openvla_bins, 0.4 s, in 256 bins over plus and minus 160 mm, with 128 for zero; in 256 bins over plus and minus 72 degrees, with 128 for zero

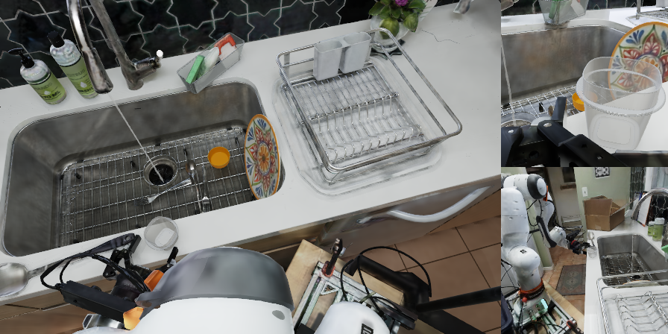R -206 167 713, 30 -77 57, 95 25 -16, 88. Camera 748, -2 -47 -88

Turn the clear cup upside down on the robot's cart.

131 121 134 128 128 128 255
